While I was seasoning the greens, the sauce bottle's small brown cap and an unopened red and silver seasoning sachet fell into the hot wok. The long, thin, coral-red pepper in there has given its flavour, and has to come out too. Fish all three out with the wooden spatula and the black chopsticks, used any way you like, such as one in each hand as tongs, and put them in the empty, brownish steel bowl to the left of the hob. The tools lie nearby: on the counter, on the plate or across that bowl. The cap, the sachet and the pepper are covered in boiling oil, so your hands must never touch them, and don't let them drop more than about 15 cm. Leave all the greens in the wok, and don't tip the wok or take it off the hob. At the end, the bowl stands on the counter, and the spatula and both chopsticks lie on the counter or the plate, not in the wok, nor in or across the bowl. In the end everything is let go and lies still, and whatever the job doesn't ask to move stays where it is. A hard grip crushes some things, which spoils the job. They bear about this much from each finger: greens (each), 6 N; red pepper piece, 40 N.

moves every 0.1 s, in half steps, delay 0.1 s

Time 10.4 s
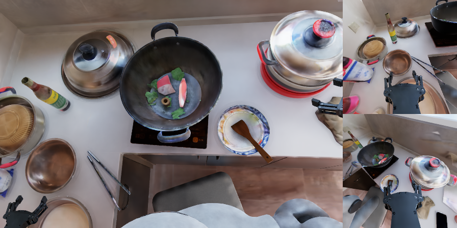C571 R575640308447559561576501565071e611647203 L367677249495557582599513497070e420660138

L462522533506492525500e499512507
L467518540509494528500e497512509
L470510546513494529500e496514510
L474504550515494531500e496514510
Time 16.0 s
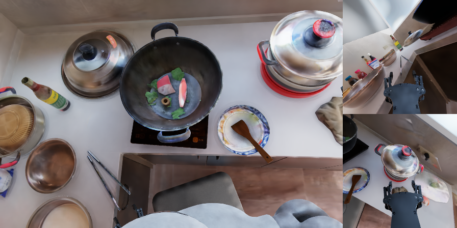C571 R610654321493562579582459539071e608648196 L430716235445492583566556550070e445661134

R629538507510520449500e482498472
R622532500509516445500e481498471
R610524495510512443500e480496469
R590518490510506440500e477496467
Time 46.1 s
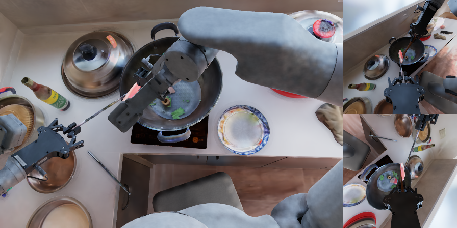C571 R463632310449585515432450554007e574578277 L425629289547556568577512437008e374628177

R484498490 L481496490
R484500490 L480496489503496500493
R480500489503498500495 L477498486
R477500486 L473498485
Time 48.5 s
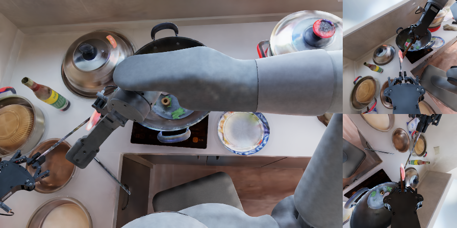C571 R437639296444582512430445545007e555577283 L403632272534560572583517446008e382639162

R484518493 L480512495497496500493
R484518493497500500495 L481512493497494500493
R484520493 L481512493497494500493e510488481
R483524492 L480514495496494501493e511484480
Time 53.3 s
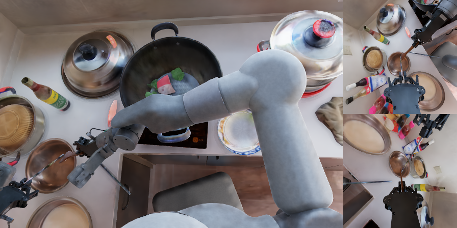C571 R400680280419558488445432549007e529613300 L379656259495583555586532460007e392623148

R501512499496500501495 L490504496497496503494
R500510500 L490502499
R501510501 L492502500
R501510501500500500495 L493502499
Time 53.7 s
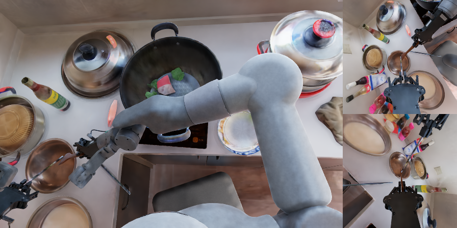C571 R400681280418556487446433550007e530617301 L378656259494584554586532460007e392623148

R500510500 L491504497499498504494
R501512499499498501495 L491504497
R501512499e503520503 L491504497
R501512499 L493502496
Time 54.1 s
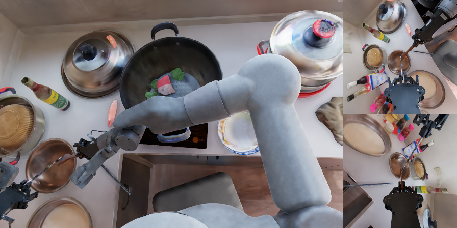C571 R399681279418555486446432550007e529618301 L378657258493584554586533460007e392623148

R500510500499500499495 L494502497499498501494
R501510501497498500495 L494502497
R501512499 L494502497497500503494
R503512500 L494504497
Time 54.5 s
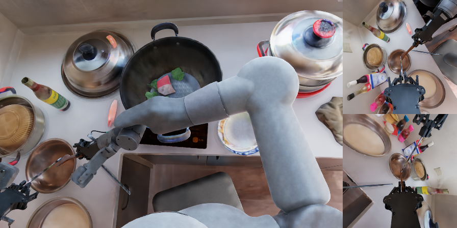C571 R399682279417554485447432551007e529621301 L377657258492585553586533460007e392622148

R503510500 L496502499
R504508501e504512501 L496500501
R504508501e504512501 L496500501
R504506501 L496500501
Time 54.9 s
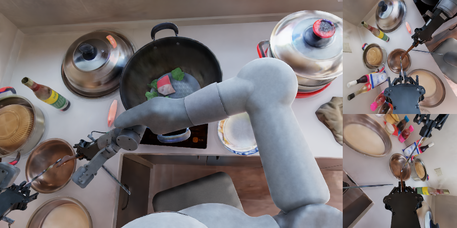C571 R399683279417554485447432551007e530622301 L377658258492585552585533460007e392622148

R504506501 L496500499
R504506501 L496500499
R503504500 L497500500
hold
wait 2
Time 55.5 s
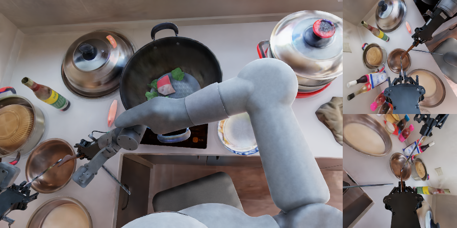C571 R399683279417554485446432550007e530622302 L377658258492585552585533460007e392622148

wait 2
R501502499 L493496504
L489492506
R503502497 L490490507
R503502497 L492492509
R503502497 L493494507
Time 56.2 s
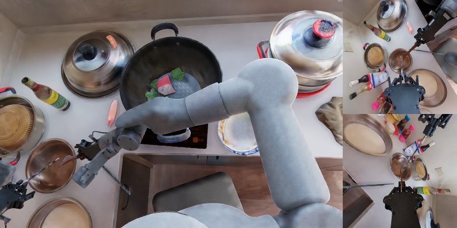C571 R399684278418554485446433550007e530623302 L375656259491585553585533460007e391622149

R504496499 L493486507
R504488499e509506503 L490476507
R503482500e509504503 L492472509e493482510
R500484497 L493478507e497480506
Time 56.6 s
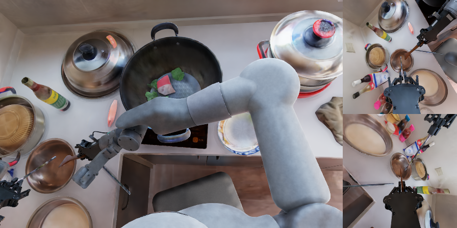C571 R400682278418555485446432550007e531623302 L373652260492585553586533460007e389621151

R500492497 L496490501
R500496500
hold
hold
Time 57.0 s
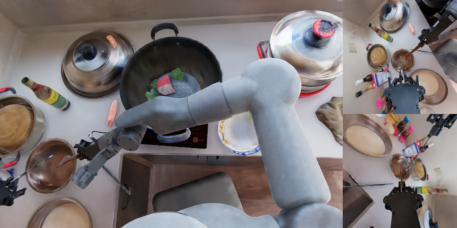C571 R400681278418554485446432550007e533621302 L372651260491585552585533460007e389619152

R514472517506502500495e517484502
R540424544517504497495e551456505
R546404553521504495495e558448503
R525438529511502500495e533470501
R506482506
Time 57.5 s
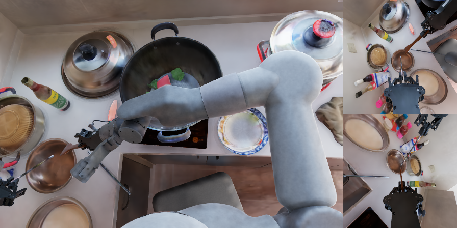C571 R407669285419558492445430545007e539616303 L373651260492585552585533460007e389619152

hold
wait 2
R501502504501502499495e500498500
R507508515501508493495e499496499
R516514529503516486495e499496499
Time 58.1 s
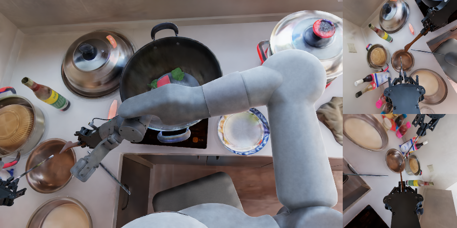C571 R408669287420559495445430546007e540615302 L373651260492585552585533460007e389619152

R523518539502524480495e496494499
R533518543501528476495e494492497
R542518543501530473495e494490497
R549516541501532473495e494490497
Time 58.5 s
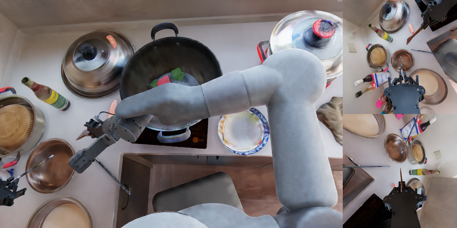C571 R414673296430571508444438555007e540614302 L373651260492585552585533460007e389619152

R553512534499532475495e494492497
R556510526498530476495e496492499
R550506517497524477495e494492497
R538502509497518483495e496494499
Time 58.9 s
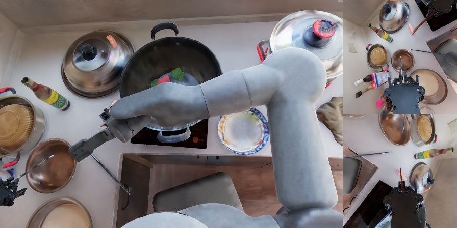C571 R427677303450584522447451569007e539613302 L373651260492585552585533460007e389619152

R521498507500512492495e496496499
R507498501e499498499
hold
hold
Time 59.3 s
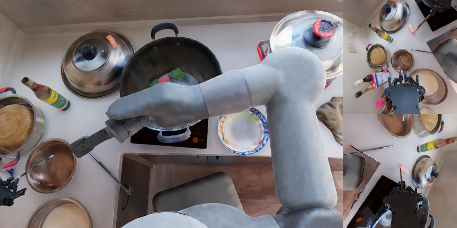C571 R430676304455586525450452572007e538612302 L373651260492585552585533460007e389619152

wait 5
L500500503501500499494e499504501
L499500510506502494494e496514501
L498500520511506488494e492528506
L495498528517510483494e487540510
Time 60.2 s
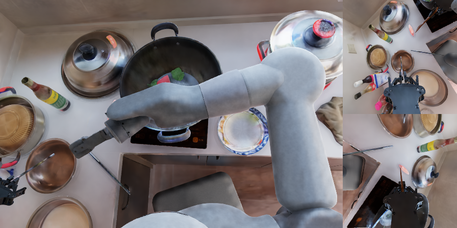C571 R430676304455586525449452572007e538612302 L372651262496583556586531460007e388622152

L495496534519512480494e482546516
L495496540521514478494e481546523
L497494544521518481494e479544527
L497494544520518485494e478538532
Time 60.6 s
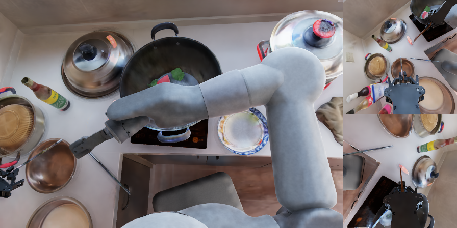C571 R430676304455586525449452572007e538612302 L371650269514574566585525454007e385630156

L498492542518516487494e481530532
L501492537514514488494e484522529
L499492527510510493494e486514523
L499494518506506497494e492508514
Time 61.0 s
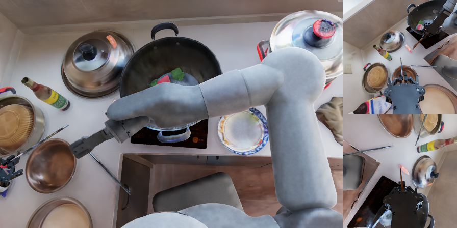C571 R430676304455586525449452572007e538612302 L371649276525566571583524449007e382634161

L500498508e496502507
L501500504
hold
hold
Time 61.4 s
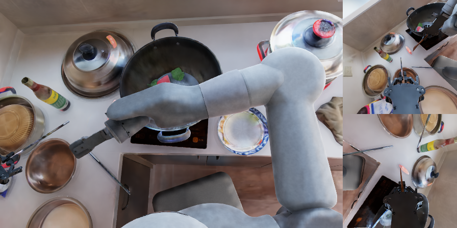C571 R430676304455586525449452572007e538612302 L371649277527565571582524448007e380634164

hold
L506504511500504500494e495496509
L519514535497512494494e481488532
L534528563494522489494e467474563
L546540583490528487494e459460589
L546550591486528492494e461448607
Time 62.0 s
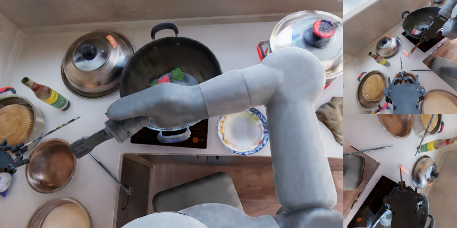C571 R430676304455586525449452572007e538612302 L376652286538565566577518438007e377631171

L540558588482526496494e471440617
L527552579483522503494e484432612
L510538565486514509494e498432598
L500526550487510510494e504446576
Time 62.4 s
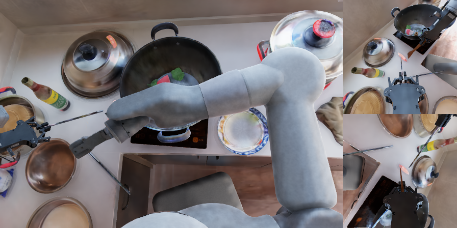C571 R430676304455586525449452572007e538612302 L384664304550571550564509424007e372619193

L494514530492506509494e505466549
L497506511e503486520
hold
hold
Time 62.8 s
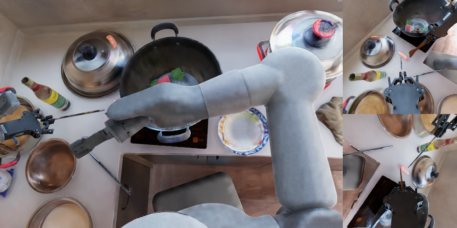C571 R430676304455586525449452572007e538612302 L383666308548574546562508422007e372614201

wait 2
R503510497 L500510500
R506522494 L500520500503500497494
R506530494 L501528499
R506530497 L499532496
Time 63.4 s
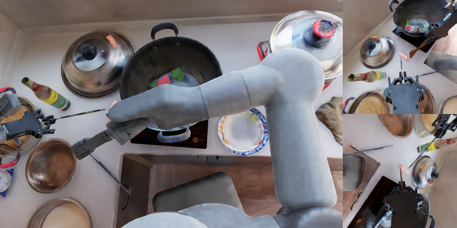C571 R430679303454585525450452572007e538613302 L383668308549573547562509422007e372614201

R503530497e499496499 L500530497
R503530497e496492499 L500530497
R503524500 L501524499
R501522499 L500522497
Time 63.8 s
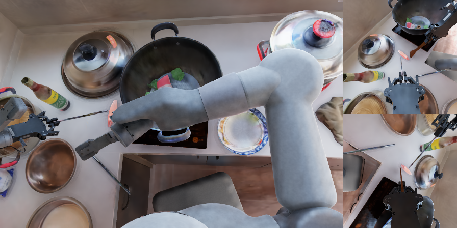C571 R430684304455585525450452572007e538614302 L383673308549573547562509422007e372616201

R496516501 L503512500
R493508507 L506506503
R490502513e489480495 L507502507
R490502513e489476495 L509502508
